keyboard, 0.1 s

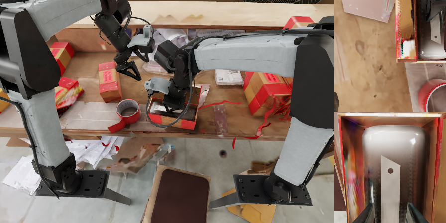R 3 473 341, -26 97 4, 20 1 98, 29. L -95 381 447, 48 87 -11, -21 -1 -98, 97. Camera 553, -1 83 56, 100 1 0

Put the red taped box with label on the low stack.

R> r9
